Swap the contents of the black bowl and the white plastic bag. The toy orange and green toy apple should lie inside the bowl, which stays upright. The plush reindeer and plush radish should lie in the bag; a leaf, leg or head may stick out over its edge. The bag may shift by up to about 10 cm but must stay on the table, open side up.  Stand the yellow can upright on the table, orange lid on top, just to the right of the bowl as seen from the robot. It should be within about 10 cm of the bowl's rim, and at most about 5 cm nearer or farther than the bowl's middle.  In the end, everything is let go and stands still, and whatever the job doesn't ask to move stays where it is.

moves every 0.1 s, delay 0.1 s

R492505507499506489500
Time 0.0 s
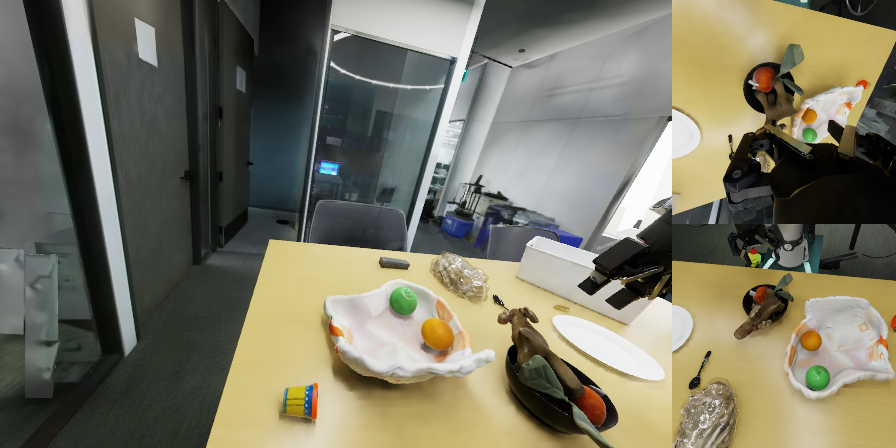C520 R624548336467594510407469483085e643463212

R484510514498513478500
R477515520497519468500
R474518523496522462500
R476519527496523461500
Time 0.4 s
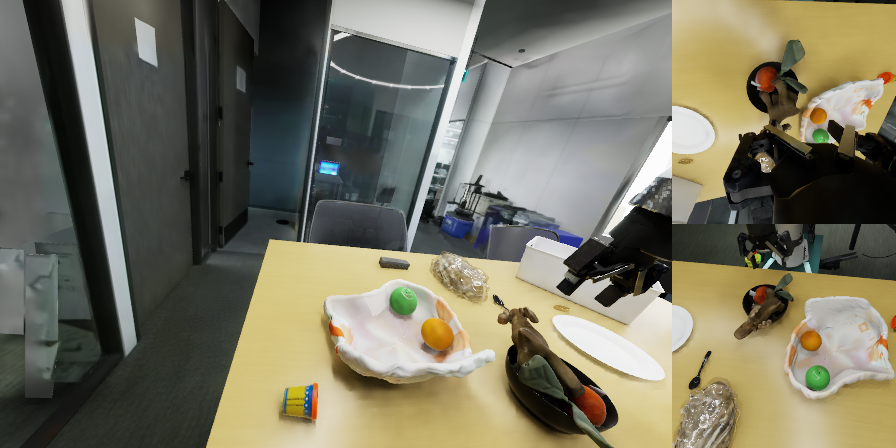C520 R618551339488599511401488494085e639462215

R479518533496524461500
R483519533495525461500
R486519533495526462500
R490519532495526463500
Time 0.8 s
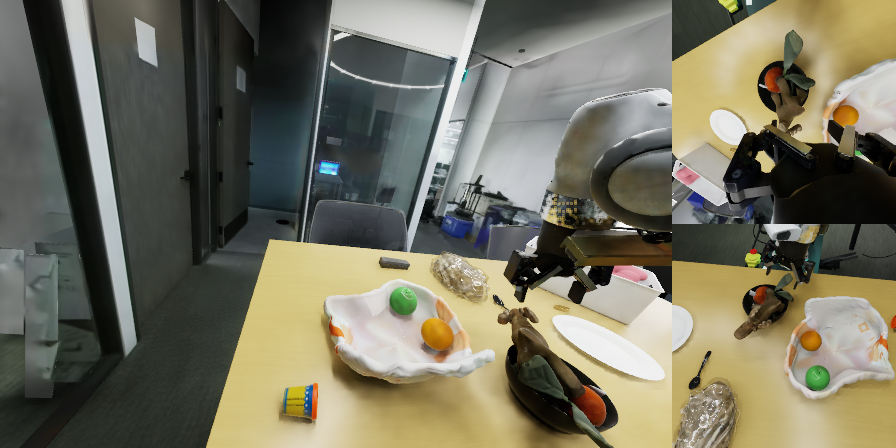C520 R611556343525596508404524513085e629459227

R493520531495525464500
R500525528496519475500
R504531525498512486500
R510528518499507494500
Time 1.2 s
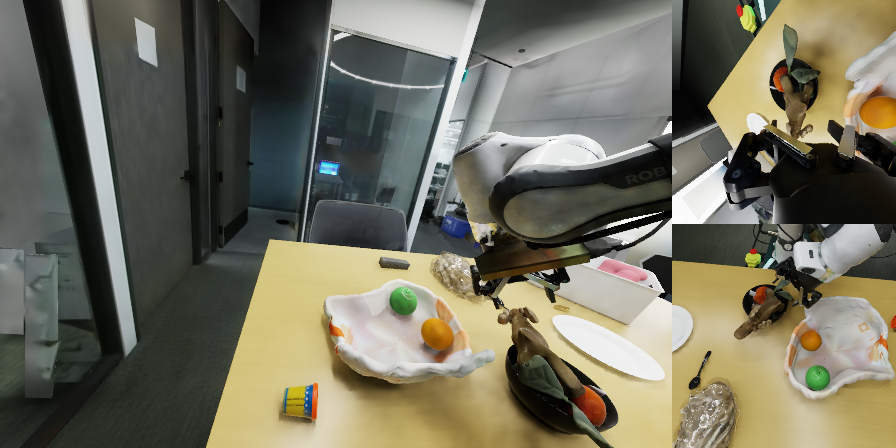C520 R608564349559580495425558531085e624462256

R514519510499504496500
R512506506500503498500
R508498505
R505495505
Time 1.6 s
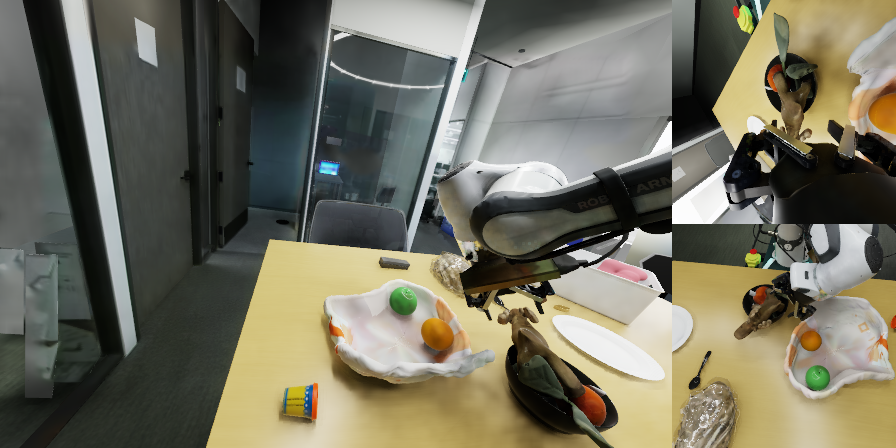C520 R610572351562578491428561533085e624465265

R504494505
R504495505
R504495505
R504495504
R504496502
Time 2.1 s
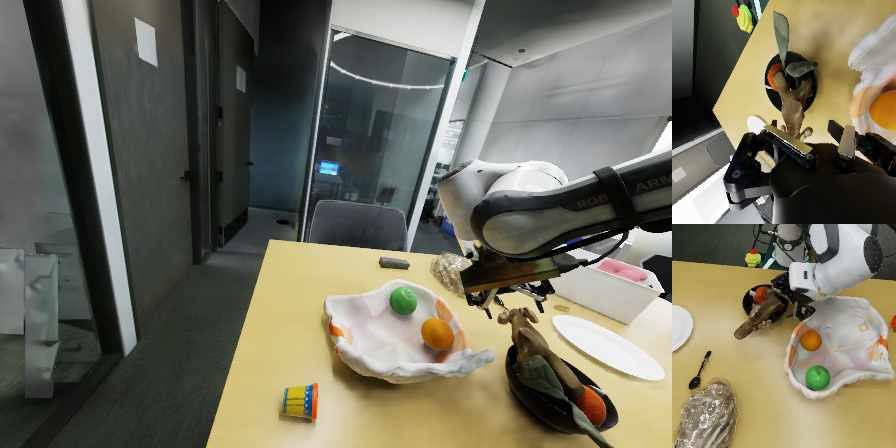C520 R611572352562578491428561534085e624465265

R503498500
R502498499
R501499498
R500499498
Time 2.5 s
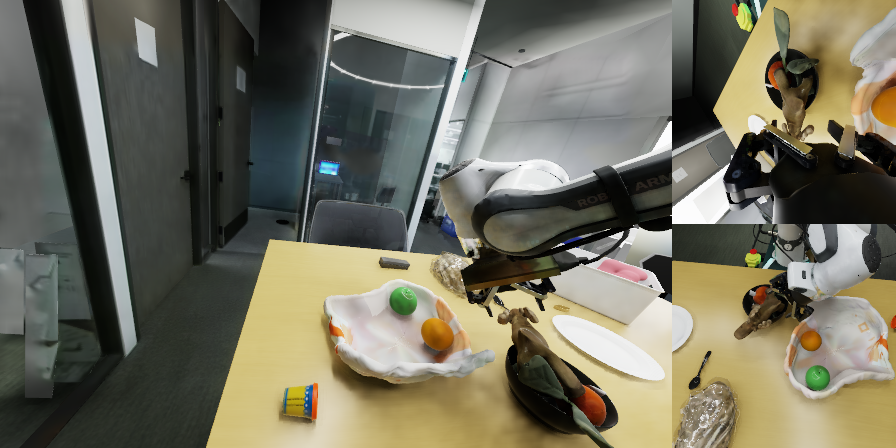C520 R612571352562578491428561535085e624465265

hold
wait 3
R507509498499498500500
R515518497497497501500
R523528496497497501500
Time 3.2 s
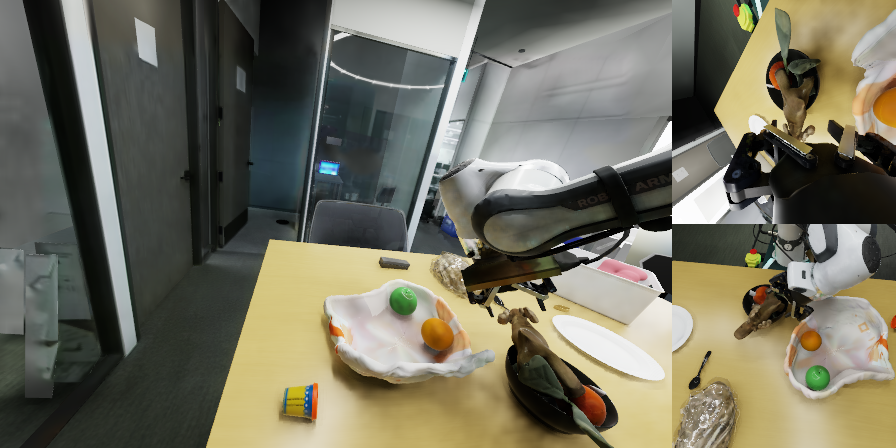C520 R612571352562578491429561534085e624465266

R528536496498497502500
R527537497498497502500
R524535497499497502500
R518530498499497502500
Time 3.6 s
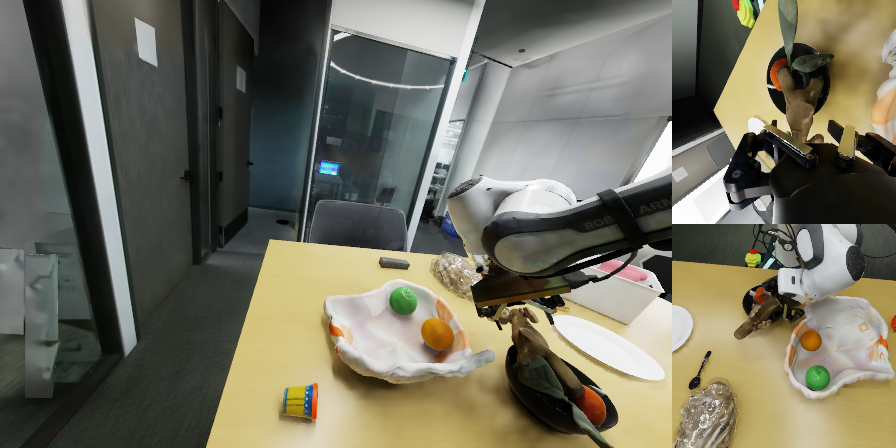C520 R620579351563577490429562533085e625465266

R514526498499497503500
R508519499500498503500
R505514500500498502500
R502510501500498502460
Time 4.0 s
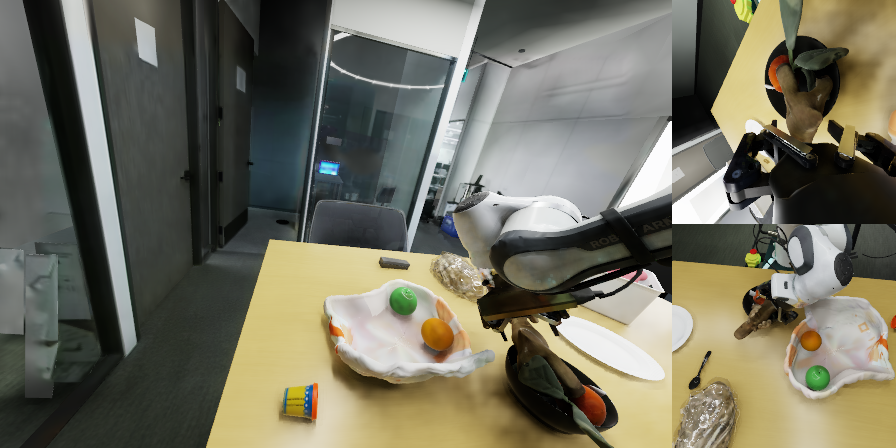C520 R624584350563577490429563532085e626465267

R501508501500498502460
R500508501500498502460
R500508501500498502460
R501507501500499502460
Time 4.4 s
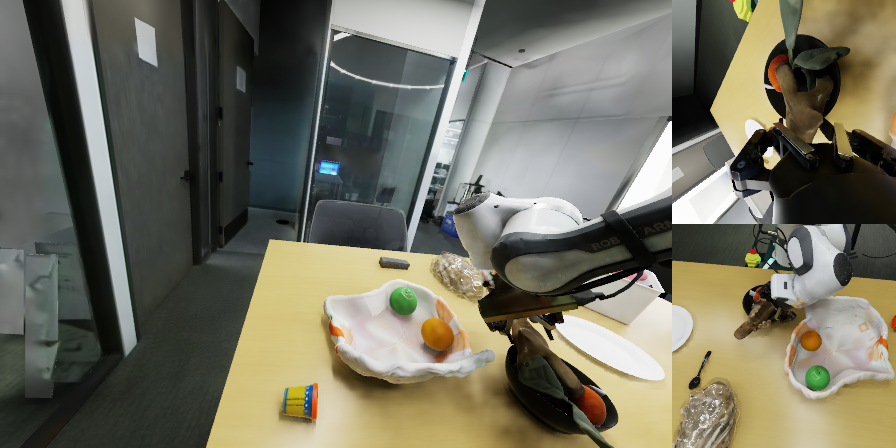C520 R624585350563577490428562532059e626465267

R502505500500499501460
R502503500499500501460
R501503500499499501460
R501503500499500501460
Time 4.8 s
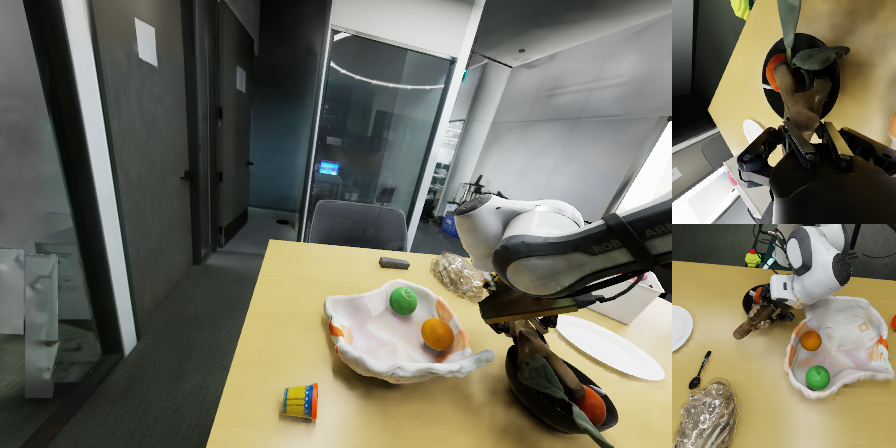C520 R624585350562578491428561531040e626465267

R501502500500500501460
R500502499
R500502499
hold
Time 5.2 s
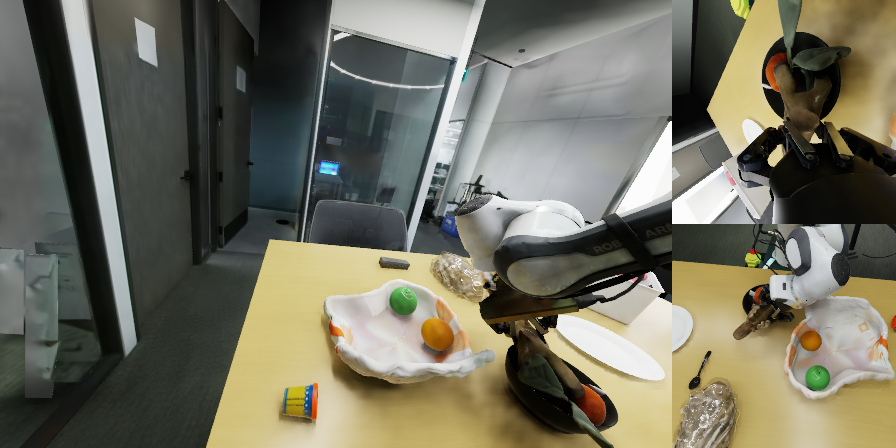C520 R624586350562578491427561531040e627465267

hold
R500491501
R499480502
R499467504
R498455506
R496439508
R495427507
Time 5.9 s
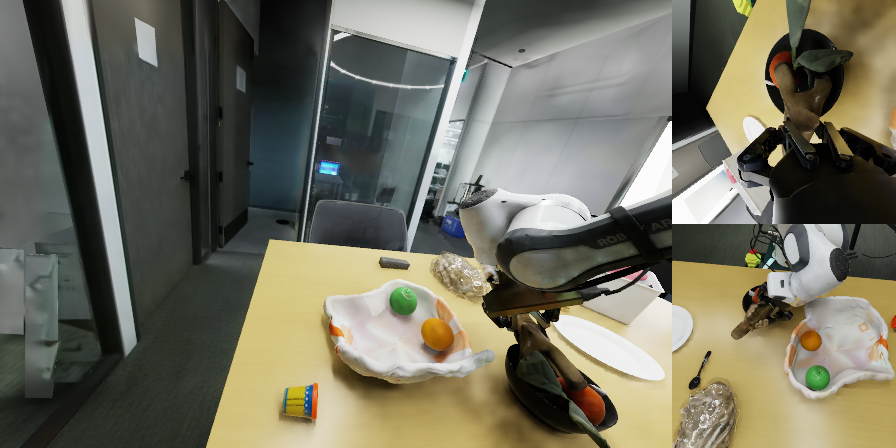C520 R625583352561579492426560530040e627465266

R494428506
R493434503
R493453499
R492470496
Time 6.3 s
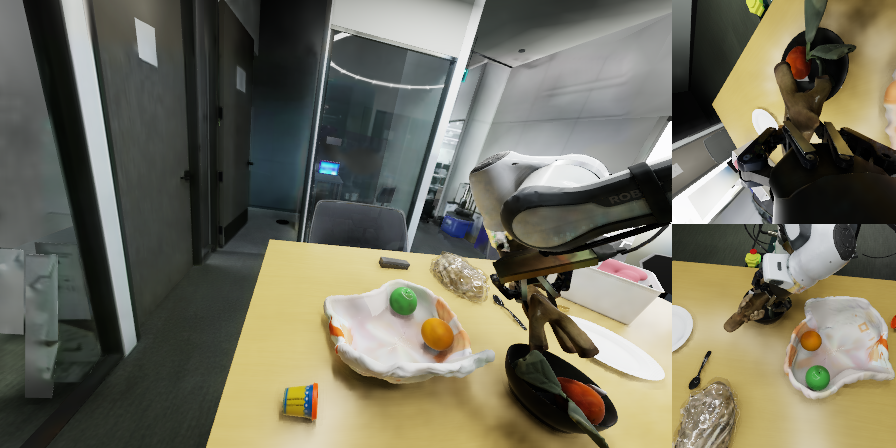C520 R625566356561579493426560531040e627463260

R492482494497501499490
R492487494497502499490
R492487494497502499490
R491487495
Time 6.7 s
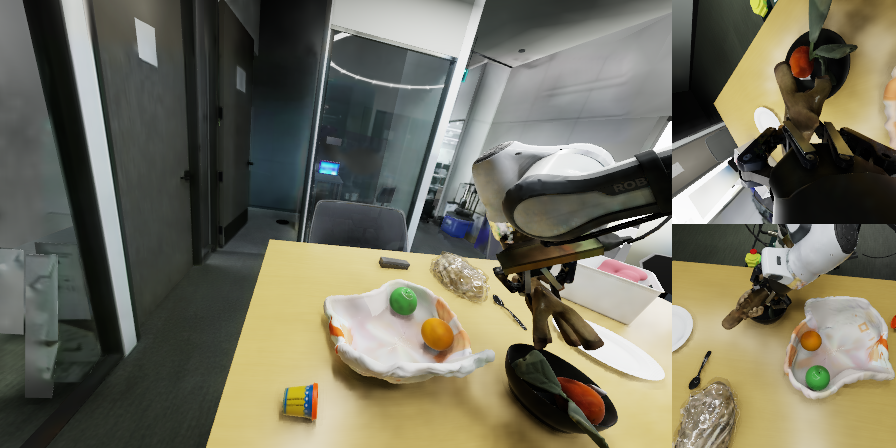C520 R626562356561579493426560531039e627462258

R491489496
R493492498
R497497499
hold
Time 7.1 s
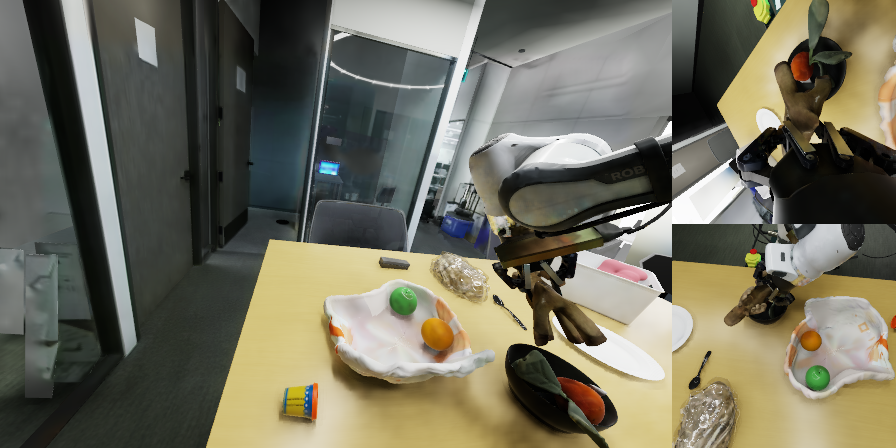C520 R623558355562578491427561531039e626462258

R501502500
R501502500
hold
hold
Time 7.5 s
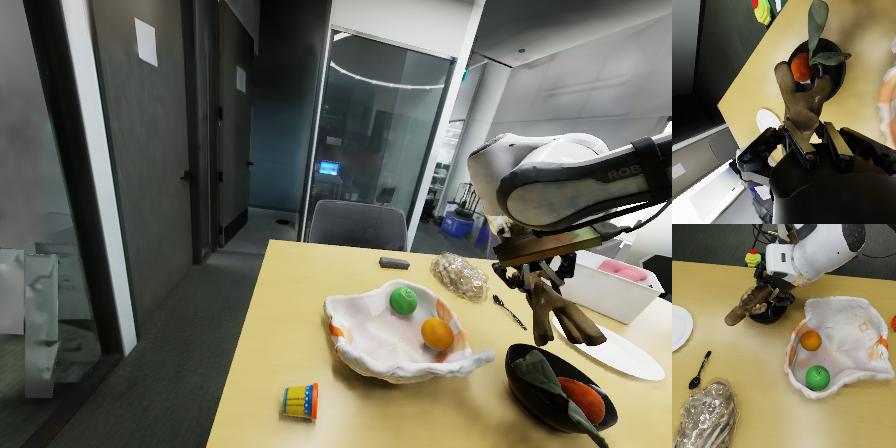C520 R623559354562578490427562530039e626462259

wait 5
R488497499500494499490
R474494498499488498490
R449491497497479497490
R431487496497472495490
R417485495496465493490
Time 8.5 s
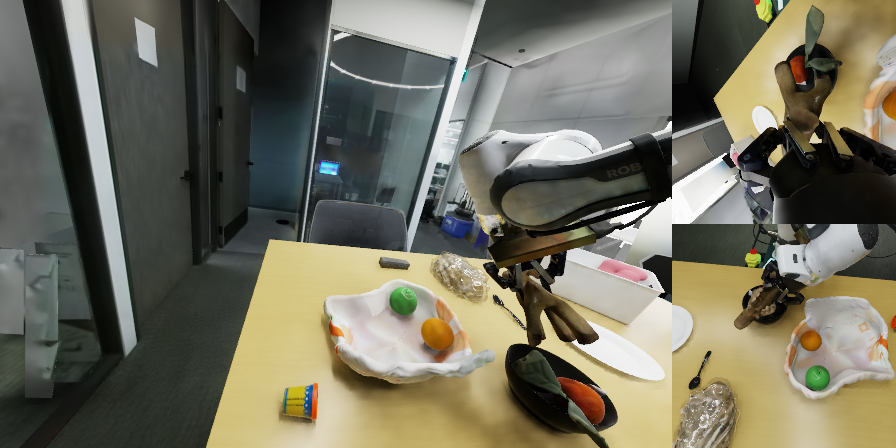C520 R615558354562578495424562521039e625462258

R410486495495461492490
R409491496494458491490
R411497499494457491490
R416504501493456491490
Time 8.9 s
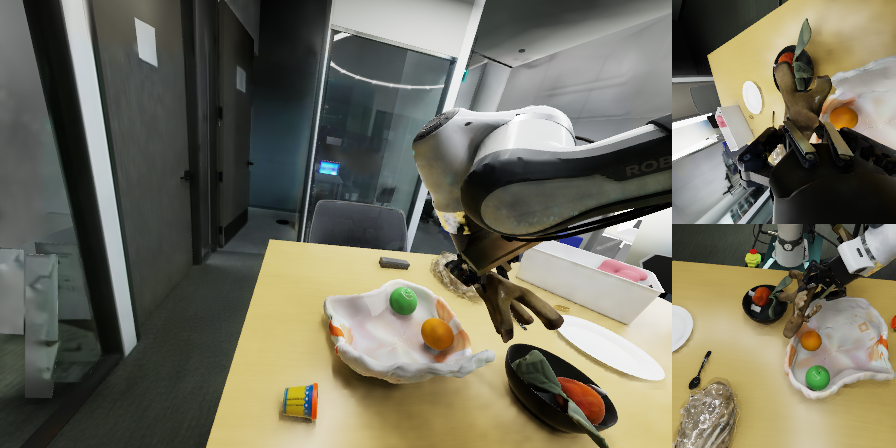C520 R587554351565575516426566488039e620463257

R420510503493455491490
R421519504494457492490
R420525504494459493490
R424534503494461494490
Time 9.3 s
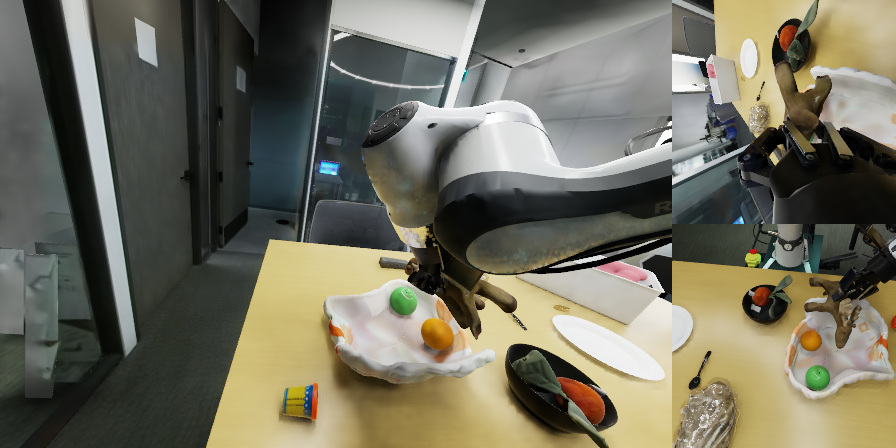C520 R564556349559571538445570455039e615464259

R429542502494463494490
R448551503496473496490
R465557503498484498490
R479554503499491499490
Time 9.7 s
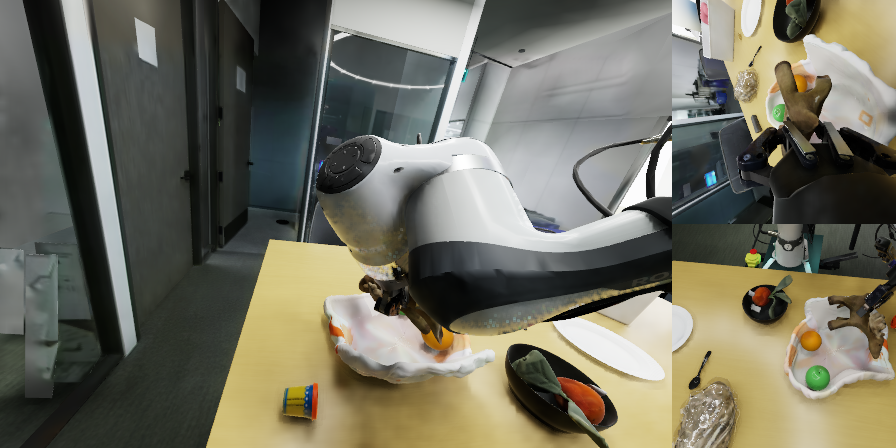C520 R547565348549571551464570438039e611467264

R486549504501495501490
R489540503502497502490
R490532502502497502490
R490526501503497502490
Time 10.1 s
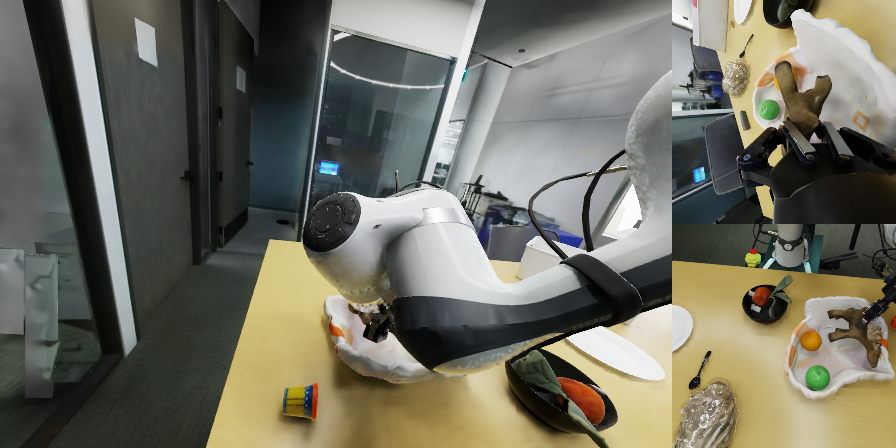C520 R544581349548571551469568434039e607473272

R490523501503497502490
R490516500503498502490
R490511500503498502490
R490506500503498502490
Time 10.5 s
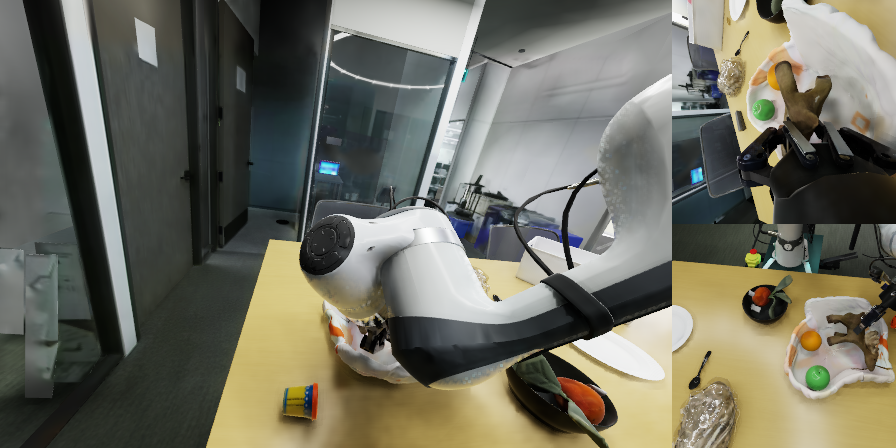C520 R544586349548571551470568434039e605475275

R490504500503497502490
R491504500503497502490
R491504500503497502490
R493504499502498502490
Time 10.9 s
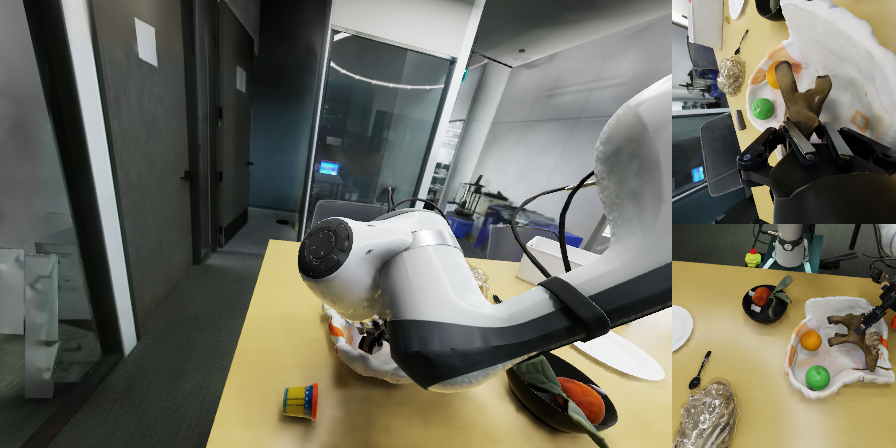C520 R543587349548571552470569434039e605475275

R496503499
R499502499
hold
R502501499
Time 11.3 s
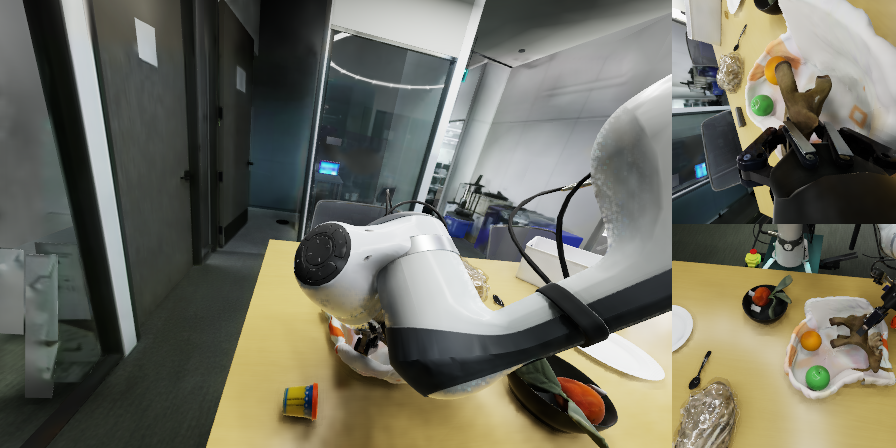C520 R541588349546571554469569435039e604475275

R502501499
R502500499
R502500499
R502500499
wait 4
R501499500500500500527
R501499500500500500527
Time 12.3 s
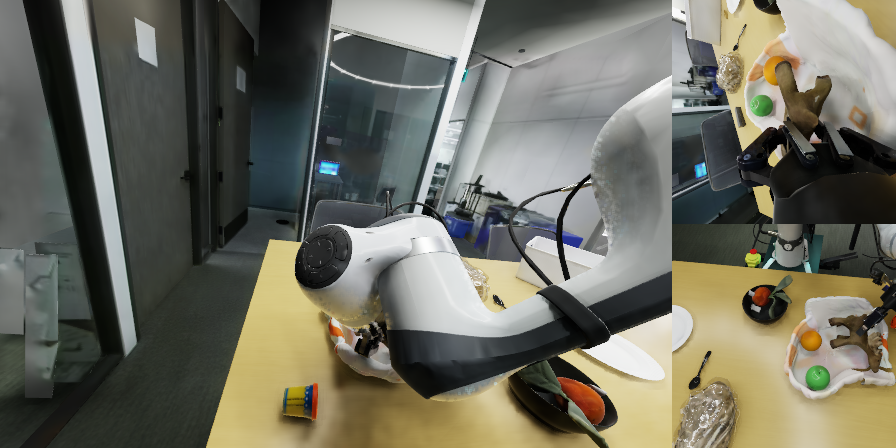C520 R542588349546571554470569435039e604475275

R501499500500500500527
R501498500500500500521
R500497501500500500512
R500497501
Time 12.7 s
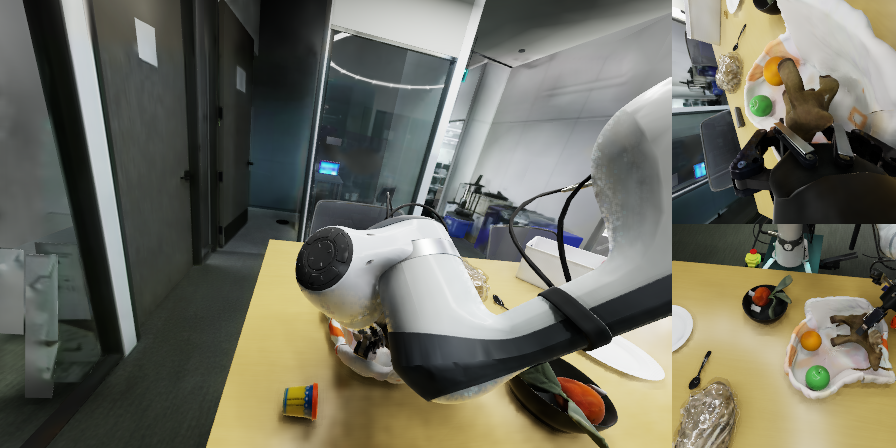C520 R542589349546571554470569435064e604475275

R500498501
hold
hold
hold
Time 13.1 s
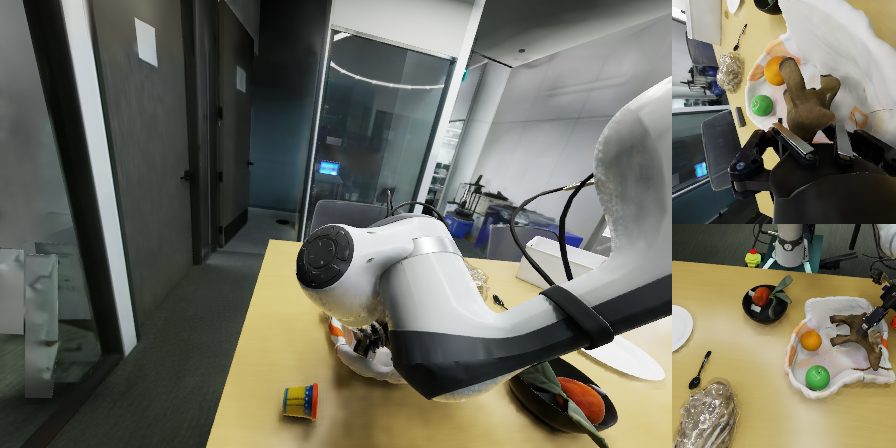C520 R542588349546571554470570435066e604475275

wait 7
R493490492
R487480485
R482466479496495504500
R480454476492490507500
R479453475487482513506
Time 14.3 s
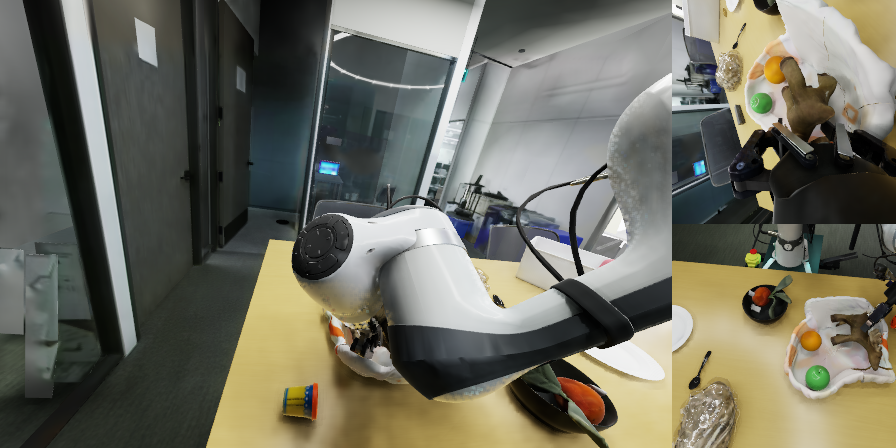C520 R538584346542573553470567432066e606473272

R483457474483477517506
R482474464482473519500
R479488454482472520500
R471508443482471520500
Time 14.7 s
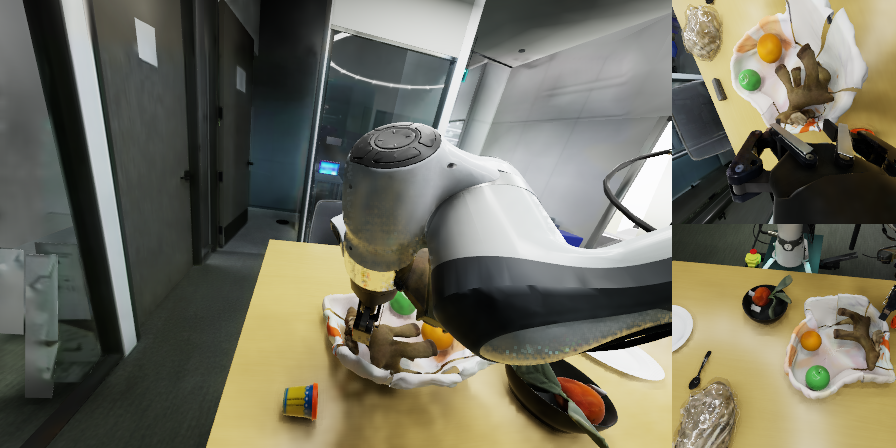C520 R528573338515588545476547415072e613465259

R466521436481471519500
R466532443482472519500
R467538453482474518500
R474541471488482512500
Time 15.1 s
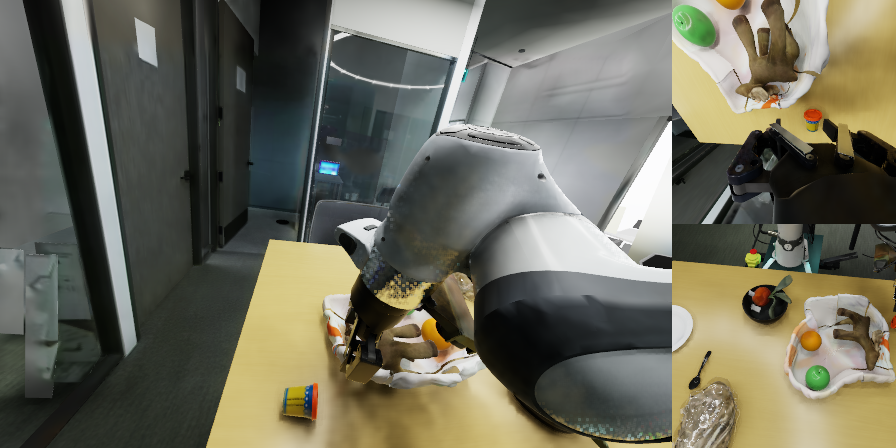C520 R517578321484595526496525403072e616462252

R477543483493490507500
R480539491496495503500
R482535496497498501500
R486524498
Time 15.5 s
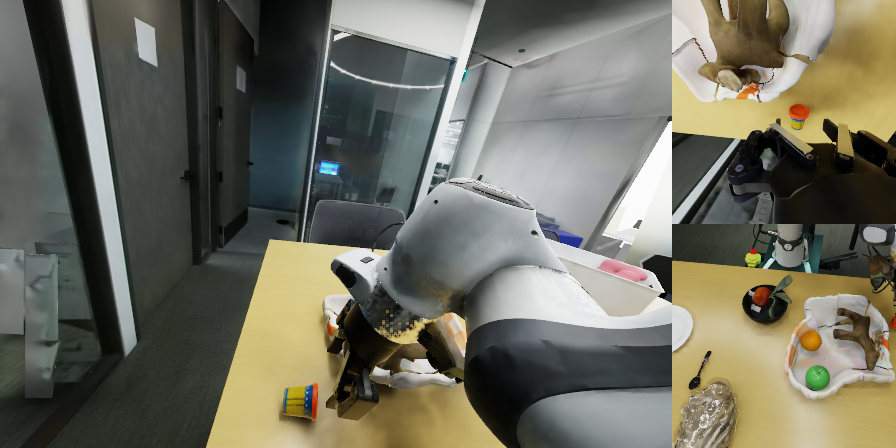C520 R513589315474595517506519402072e615464258

R487513499
R488506499
R489502499
R490502499
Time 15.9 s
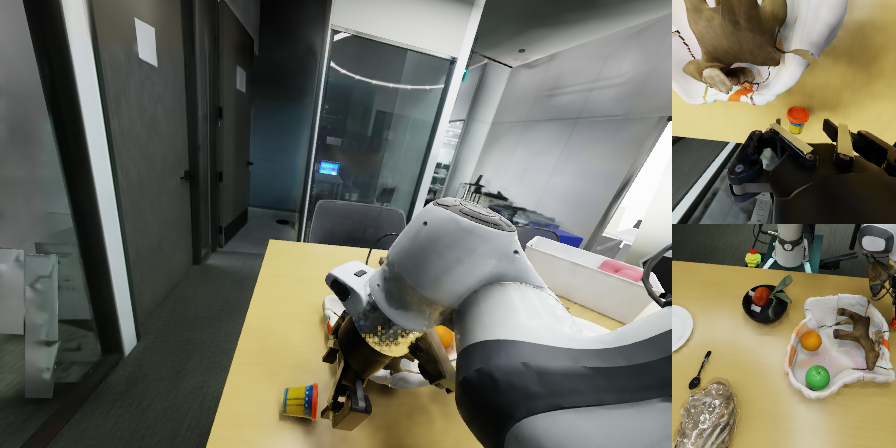C520 R511593315473595516507518402072e613466263

R491503499
R493503499
R496503500
R499503500
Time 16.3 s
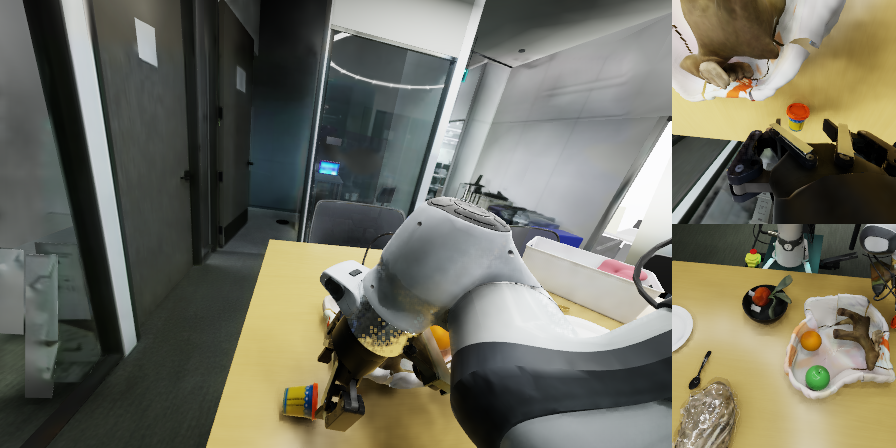C520 R509593315473595516506518402072e612467263

hold
hold
hold
R501498499
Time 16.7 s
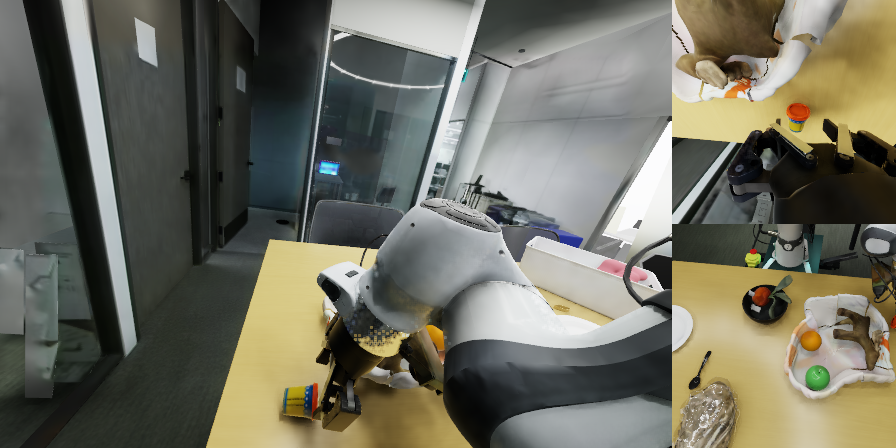C520 R509594315473595515506517402072e612467265

R501498499
R501499500
R502499500
R502499500
R502499500
R498510502500501500500
R495521504500503500500
R492530504
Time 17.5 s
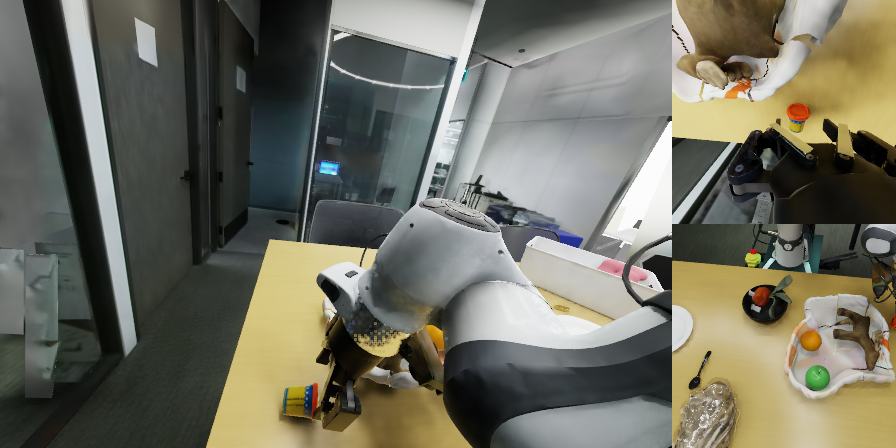C520 R509594315474595515506517402072e612467265

R487536504
R484534504
R484531504498500503500
R486521504499499503500
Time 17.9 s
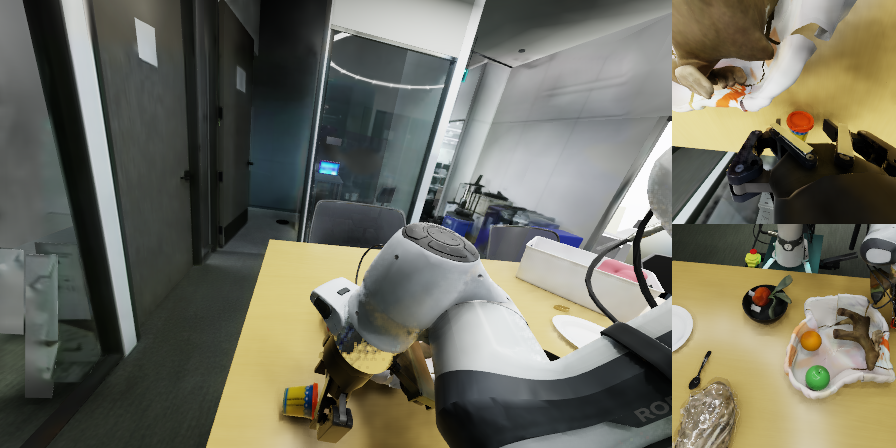C520 R509602316477596517503518402072e608471269

R488513502499499503500
R490506501499500503460
R491503500500500503460
R492502500500500503460
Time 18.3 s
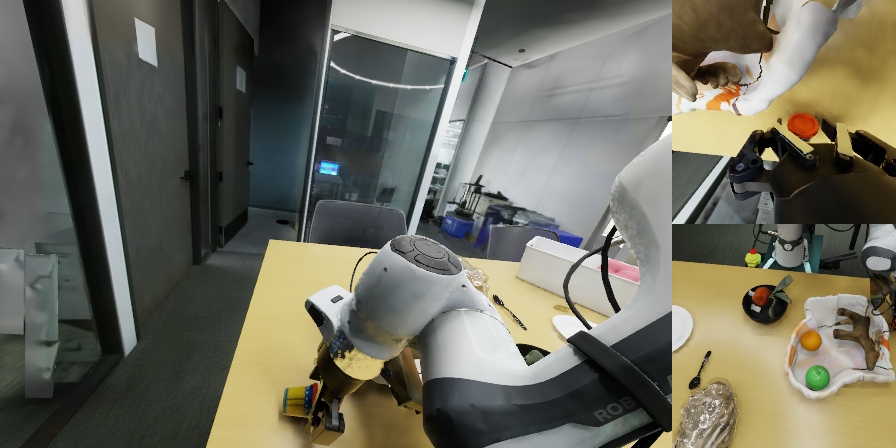C520 R507606317476596516504517402069e605473273

R493503499500499503460
R495504499499500502460
R497504499499500502460
R498504499499500501460
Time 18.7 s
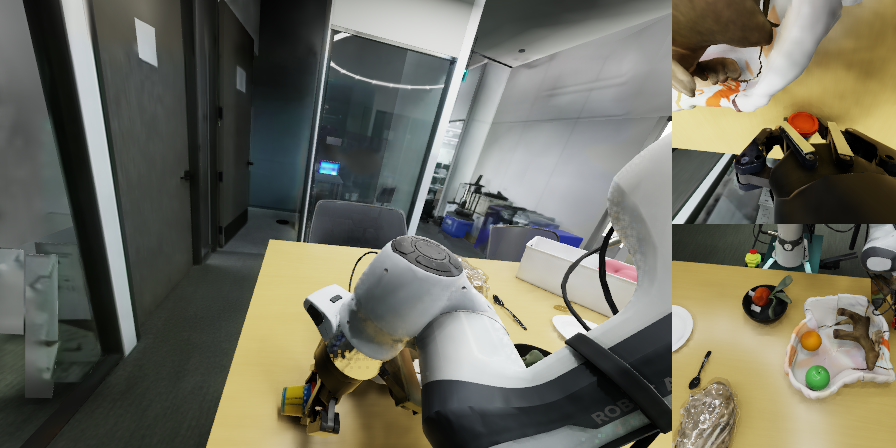C520 R506606317474595516503518402049e605473273

R499504499499500500460
R500504499
R500504499
R500504499
R500504498
R506494498
R512484499
R520468499
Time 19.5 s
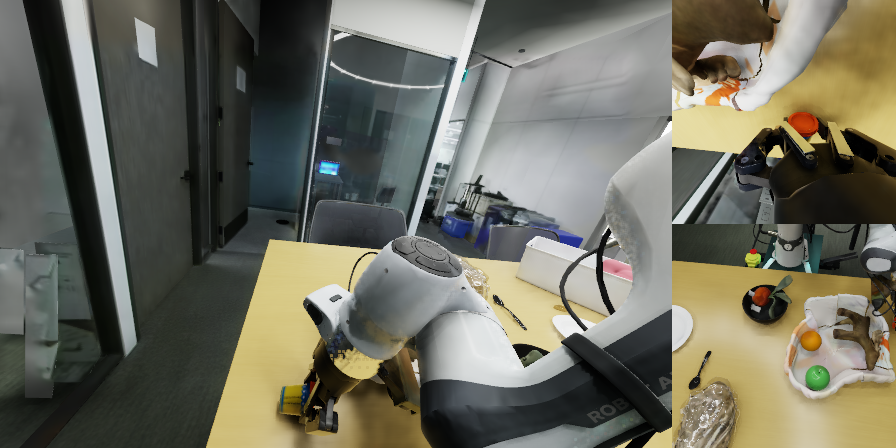C520 R505606317473595516503517402049e605473273

R529453499
R537445499
R542444498503498497490
R538459495503498496490
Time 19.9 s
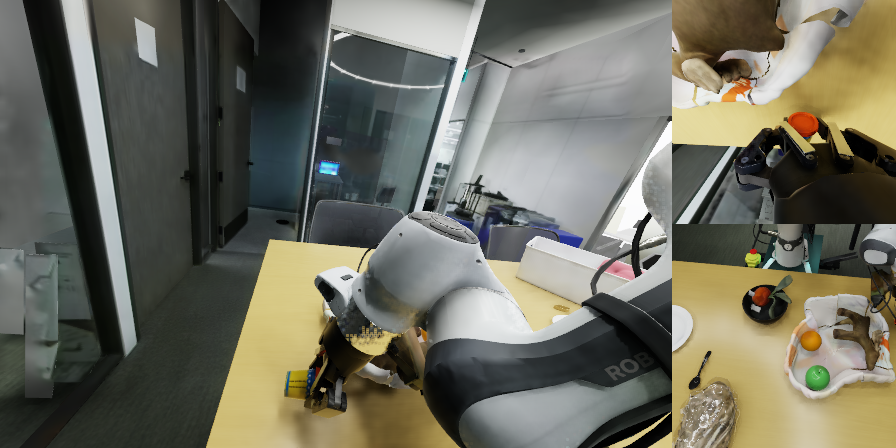C520 R507596319470595513501514401049e610470269

R532475493503498495490
R525488493502498495490
R520494494501499496490
R517496496501499497490
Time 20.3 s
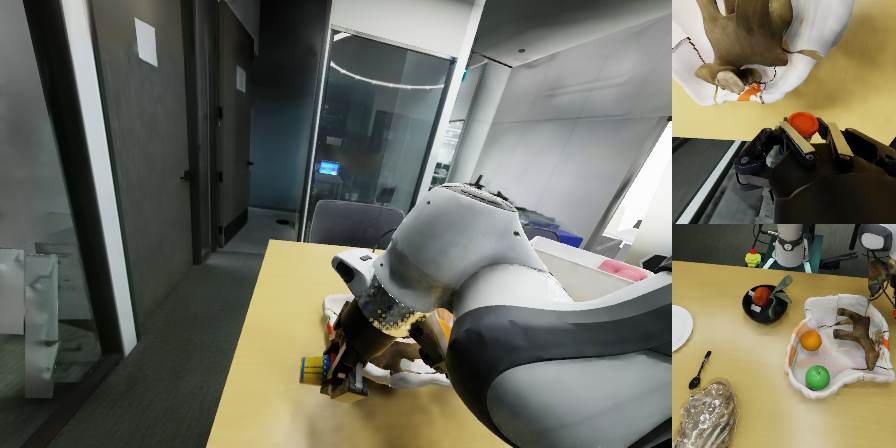C520 R511589318471595515502516401049e614465261

R516495497501499497490
R514494498502499497490
R510493498
R505495499
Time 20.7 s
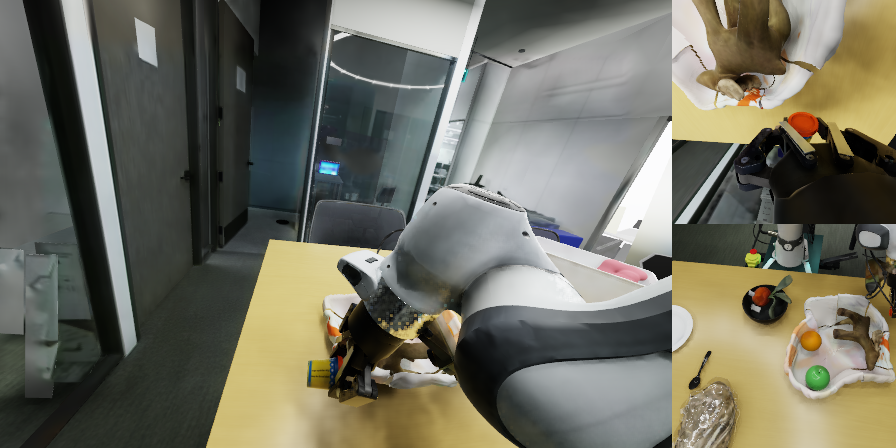C520 R515589318473595515503516401049e615464259

R502497499
hold
R498501501
R497502501
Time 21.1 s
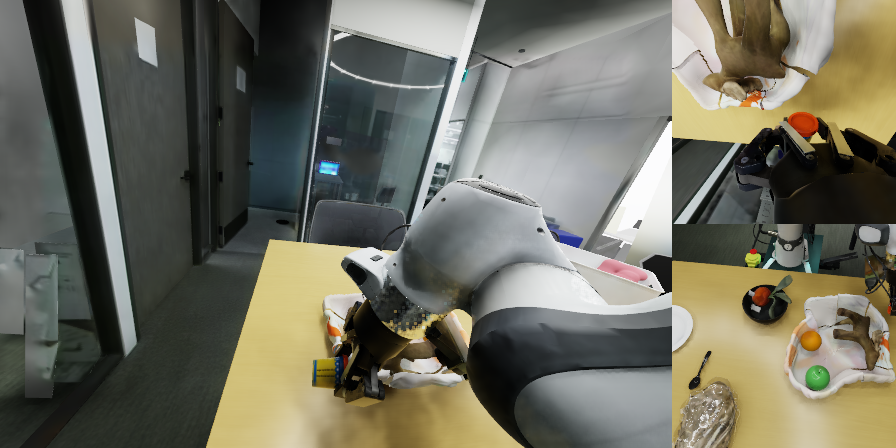C520 R516587317474595517504518402049e616463256

R497502501
R497502501
R497502501
R497502501
R497502501
R497501501
R497500502
R497499502
